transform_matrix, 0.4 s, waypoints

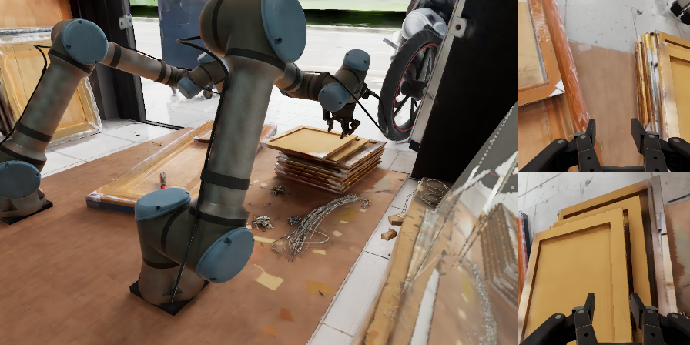R 713 -468 208, 46 26 -85, -11 -93 -34, 50. L 732 -88 185, 43 -33 -84, -5 -94 35, 49. Camera -442 -845 575, 78 47 -41, 52 -85 0
right matrix: 0.884 -0.108 0.455 0.713 -0.247 -0.934 0.259 -0.468 0.397 -0.341 -0.852 0.208; gripper: 0.050
left matrix: 0.901 -0.047 0.432 0.732 0.111 -0.937 -0.332 -0.088 0.420 0.347 -0.839 0.185; gripper: 0.049

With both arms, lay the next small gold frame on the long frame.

right matrix: 0.883 -0.109 0.456 0.713 -0.248 -0.934 0.258 -0.468 0.397 -0.341 -0.852 0.207
left matrix: 0.917 -0.152 0.370 0.739 -0.001 -0.926 -0.377 -0.226 0.400 0.346 -0.849 0.209; gripper: 0.050
